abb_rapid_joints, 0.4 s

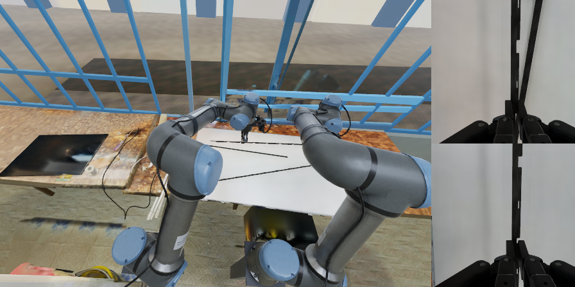R joints -103 -115 -87 -67 89 75, 601 -537 147, 0 -3 -100, -100 -3 0, 7. L joints -115 -124 -74 -71 89 62, 590 -167 137, 0 -3 -100, -100 -3 0, 7. Camera -80 -30 899, 64 3 -77, 8 -100 3
T_ROB_R: MoveAbsJ [-102.9,-115.3,-86.7,-67.4,88.6,74.9], vmax, fine, tool0;
T_ROB_R: g_MoveTo 7.3;
T_ROB_L: MoveAbsJ [-115.1,-124.4,-73.7,-70.9,88.6,62.5], vmax, fine, tool0;
T_ROB_L: g_MoveTo 7.3;

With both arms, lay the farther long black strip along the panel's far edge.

T_ROB_R: MoveAbsJ [-101.6,-117.0,-84.2,-68.4,88.7,77.2], vmax, fine, tool0;
T_ROB_R: g_MoveTo 0.0;
T_ROB_L: MoveAbsJ [-113.4,-126.5,-70.6,-72.2,88.6,65.4], vmax, fine, tool0;
T_ROB_L: g_MoveTo 0.0;
